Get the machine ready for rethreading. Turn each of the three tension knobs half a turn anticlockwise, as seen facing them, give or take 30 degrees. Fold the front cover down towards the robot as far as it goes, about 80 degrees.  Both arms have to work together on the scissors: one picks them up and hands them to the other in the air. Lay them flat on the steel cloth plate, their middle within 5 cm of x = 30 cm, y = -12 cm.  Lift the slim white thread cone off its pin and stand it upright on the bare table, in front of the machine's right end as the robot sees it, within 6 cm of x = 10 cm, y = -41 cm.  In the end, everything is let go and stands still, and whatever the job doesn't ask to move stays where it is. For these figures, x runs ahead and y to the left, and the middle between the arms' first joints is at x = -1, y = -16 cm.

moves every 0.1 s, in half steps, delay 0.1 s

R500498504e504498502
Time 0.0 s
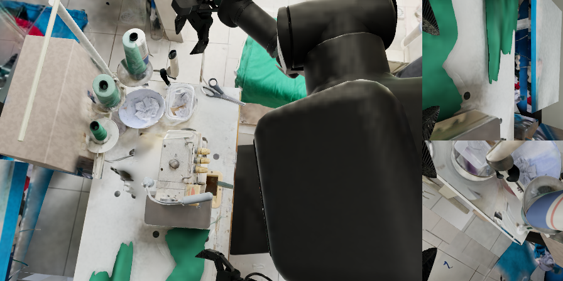C577 R471723389452584473447497584095e554650341 L480725196419558510511498599095e601635181

R499492514504500504500e512494507
R501482526510502506500e525488515
R503472534514502509500e541480522
R500462540515500513500e549472530
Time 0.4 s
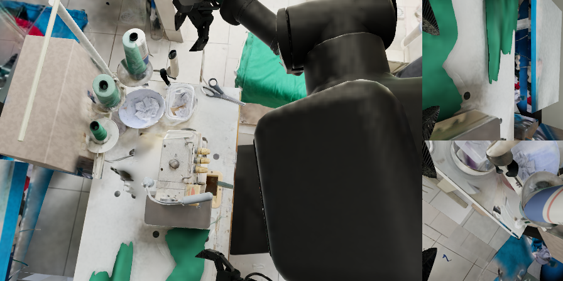C577 R470720393448582477448491585095e558648343 L480725196419558510511498599095e601635181

R502456540517500513500e556462537
R501452532517498515500e560452541
R497450518513496515500e562442545
R498452504509496512500e560434547
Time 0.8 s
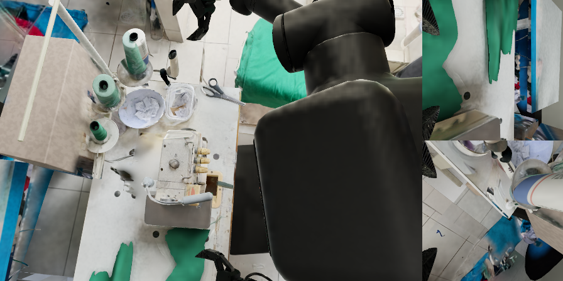C577 R467709400437577486452475584095e568640350 L480725196419558510511498599095e601635181

R497456488507498512500e558426547
R501466470502500510500e552418546
R510482454496500504500e544412546
R518496445492502500500e532410545
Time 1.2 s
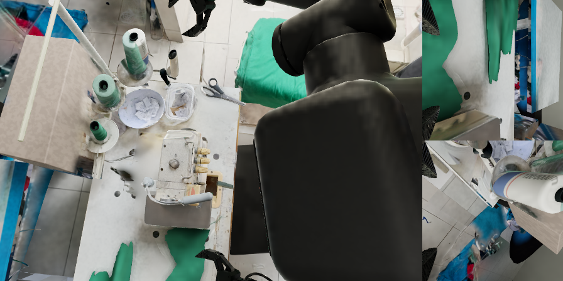C577 R464699397428569489457468584095e579625359 L480725196419558510511498599095e601635181

R529512437488506495500e524410543
R543526432484510491500e514412541
R555538430483512487500e504416536
R567548433483514481500e497422534
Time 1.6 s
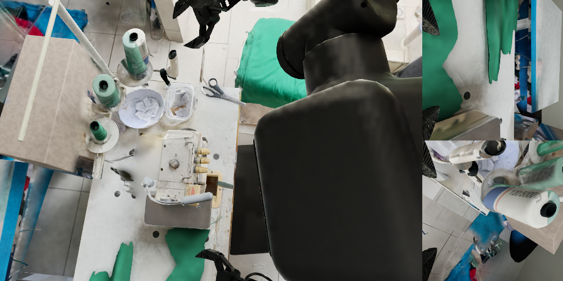C577 R468700386427568489464477590095e583608367 L480725196419558510511498599095e601635181

R579552437485516477500e489428530
R587554444487518475500e485438525
R590552450487518475500e483448521
R586546458489516475500e483458517
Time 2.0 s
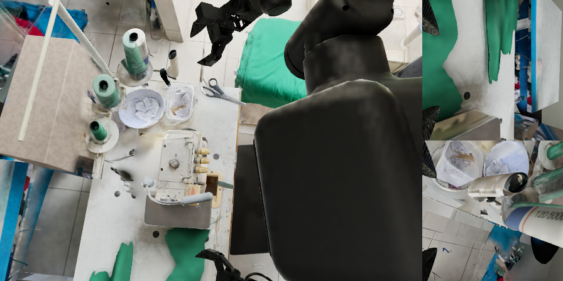C577 R483709375436576491476491597095e581595373 L480725196419558510511498599095e601635181

R576538465493512478500e483466515
R559528475497508484500e485476511
R537516484498504490500e492486506
R516506491e498494502
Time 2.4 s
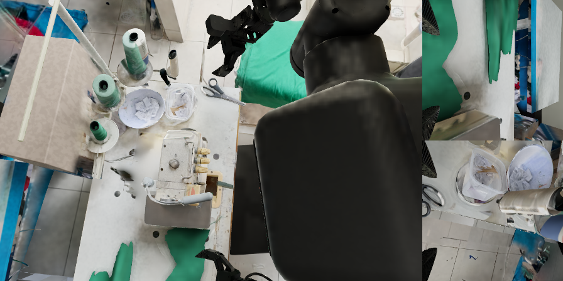C577 R496716369445583493484497599095e579589376 L480725196419558510511498599095e601635181

R504502496
hold
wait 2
R519522485498518500491
R537542472498536500491
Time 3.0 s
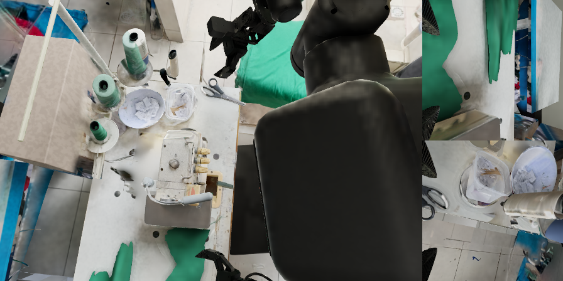C577 R497717369446584495487498599094e579590375 L480725196419558510511498599095e601635181

R546552456496540498484
R538550456496540500487
R536550456496542502483
R538550458496544502488
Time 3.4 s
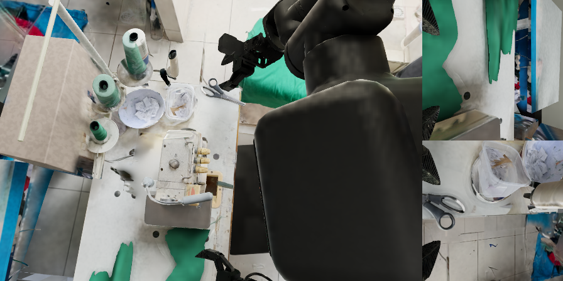C577 R507727362448585510515498599078e586599369 L480725196419558510511498599095e601635181

R540552458496544502484
R540552460496542502489
R523532473498524500493
R503510488498508500500
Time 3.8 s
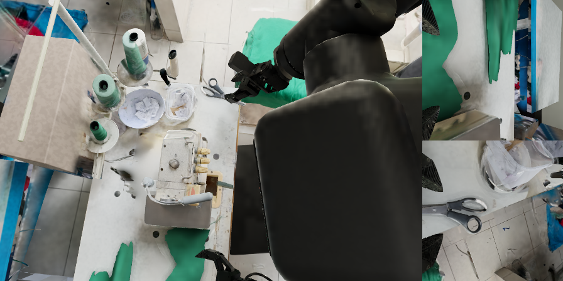C577 R516737355452585523542499591062e594611356 L480725196419558510511498599095e601635181

R494498500
hold
hold
hold
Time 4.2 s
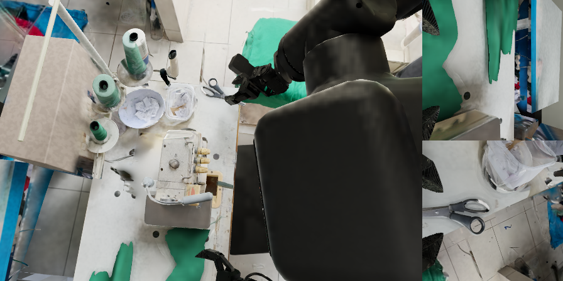C577 R516738354453585523544500590061e594613355 L480725196419558510511498599095e601635181

hold
R486528507500500500494
R473556513500500500494
R465564514500500502490
R463560512500500502493
R476546509500500500493
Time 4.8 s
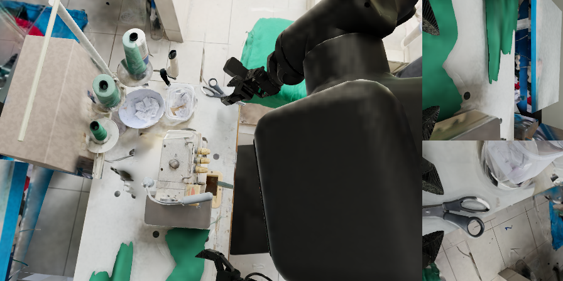C577 R511748357453585523544500590054e591621353 L480725196419558510511498599095e601635181

R482532505
R490526504502500500495
R492524502
R496514500500500500460
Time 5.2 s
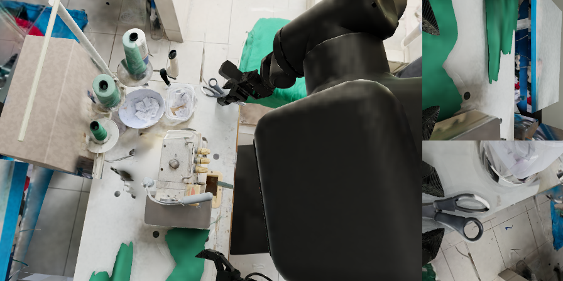C577 R508754358453585524544500590048e587627351 L480725196419558510511498599095e601635181

R500506500500500500460
R512508497498500498460
R508504496498500498460
R508504496498500498460
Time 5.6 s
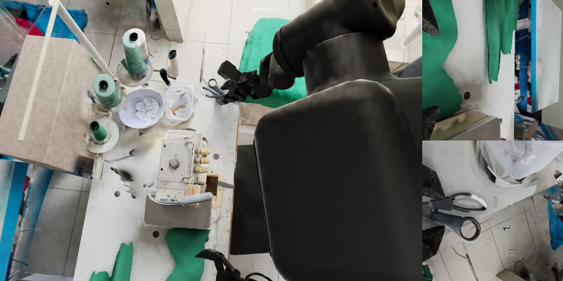C577 R507754358451584524544500590041e587628350 L480725196419558510511498599095e601635181

R508504496
R508504498
R508504498
R508504498
R508504498
R508504498
R508504498
R506504498
R506504498
R506504498
R506504498
R506504498
R506504498
R506504498
R506504498
R528498497
R548490498
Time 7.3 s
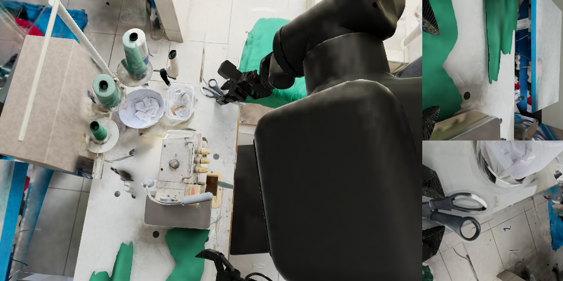C577 R508754358452584523544501590040e588627351 L480725196419558510511498599095e601635181

R560474493 Le493496470
R555456488 Le492496462
R549440478500500502490 L526488509516502497495
R549432470496498502490 L552474512532500491495
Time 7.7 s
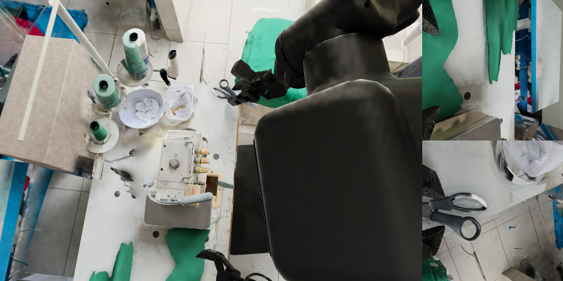C577 R520749355453585522544501590040e594619351 L480724197419558512511495599095e601634177

R528424447482496505490 L568472503535500487491
R513422433472494507490 L568472503535500487493
R494418416464492508490 L570474505535500487491e524442459
R486416405456490508490 L570474507535500487493e520442459
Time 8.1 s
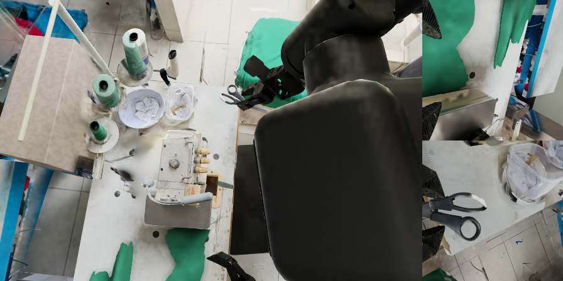C577 R526735342450587506541517589040e599604354 L492718199423557528511468594087e608624173

R480416401454490508490 L568474509535502487491
R482420403456490508490 L566476511537502488494
R482426399458490510490 L562478513537500488491
R482432397458490508490 L560480513535500486494
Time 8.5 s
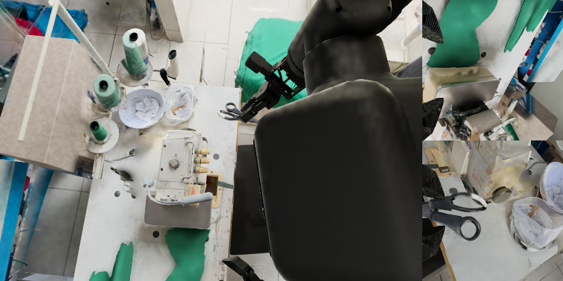C577 R524719320447580473534549580040e597593360 L505711203427552545509442581078e611614168

R483440391458490508490 L557482517535502486491
R479446389458490510490 L555482518535502486494
R481454383458492508490 L551484522537500486492
R479460381460492510490 L549484524537500486494
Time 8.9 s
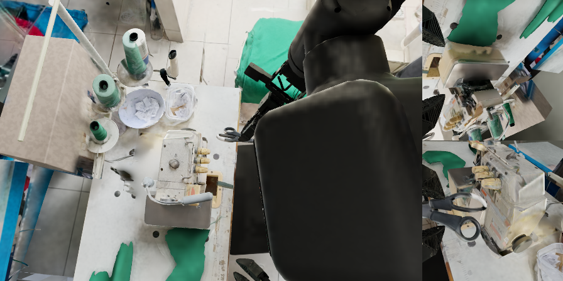C577 R523708296447565446527574562040e595594363 L515705207431543559504422562069e612609165

R481468377462494510490 L545484528535502486492
R479476377462494508490 L543484532535502486494
R478476373462494510490 L541486534537502486492
R475478375462496510490 L540488536537502484494
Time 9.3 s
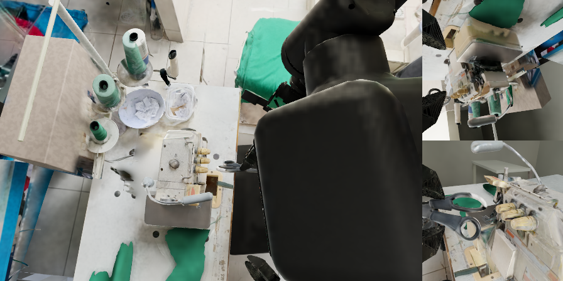C577 R522702270448544427521590539040e594607359 L524700213435530569498408539061e611607162

R478480371462496508490 L534486536537502486492
R476480371462494510490 L532484537537502486494
R476478371462494510490 L534486538537502486492
R476480373462496510490 L534486538537502488494
